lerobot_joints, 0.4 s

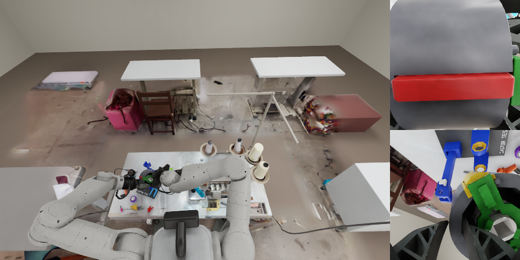R joints 27 -79 -25 -113 -55 -10 37, 407 193 287, 53 58 -62, -79 59 -13, 23. L joints -65 -34 104 -104 -111 16 -53, 355 231 236, 15 -78 -61, -53 -58 62, 56. Camera -71 -56 1216, 66 -2 -75, -5 -100 -2
{"right_j1.pos": 26.5, "right_j2.pos": -78.8, "right_j3.pos": -25.5, "right_j4.pos": -112.6, "right_j5.pos": -54.6, "right_j6.pos": -9.7, "right_j7.pos": 37.4, "right_grip.pos": 27, "left_j1.pos": -65.2, "left_j2.pos": -34.0, "left_j3.pos": 103.7, "left_j4.pos": -103.9, "left_j5.pos": -110.9, "left_j6.pos": 16.1, "left_j7.pos": -53.2, "left_grip.pos": 68}

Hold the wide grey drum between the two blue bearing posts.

{"right_j1.pos": 28.0, "right_j2.pos": -76.9, "right_j3.pos": -24.9, "right_j4.pos": -115.3, "right_j5.pos": -53.6, "right_j6.pos": -10.0, "right_j7.pos": 38.0, "right_grip.pos": 29, "left_j1.pos": -65.7, "left_j2.pos": -33.3, "left_j3.pos": 103.9, "left_j4.pos": -103.9, "left_j5.pos": -108.3, "left_j6.pos": 12.8, "left_j7.pos": -53.0, "left_grip.pos": 53}
